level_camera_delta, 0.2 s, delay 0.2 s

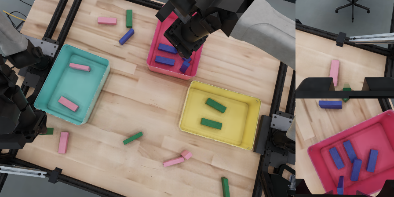R 129 580 257, -24 95 19, 65 2 76, 44. L -337 624 3, 1 76 -65, -100 0 -1, 12. Camera 710, 0 99 17, 100 0 0

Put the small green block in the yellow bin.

R519505444497476495499 L548440496497480499488
